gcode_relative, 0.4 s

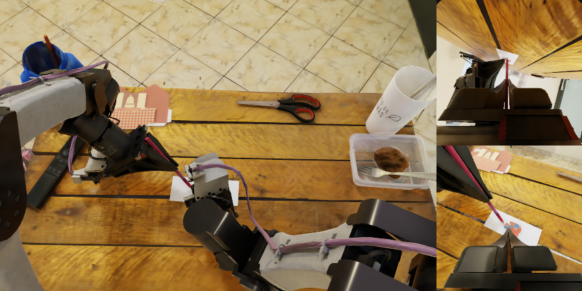R 261 20 22, 84 32 -44, 36 -93 1, 0. L 300 84 69, -24 -62 -75, 96 -4 -28, 6. Camera 12 0 698, 47 -2 -88, -1 -100 1

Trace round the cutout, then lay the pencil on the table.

T2 G91 G1 X-4.3 Y0.4 Z0.4 A0.4 B1.4 C-0.6 S0.0
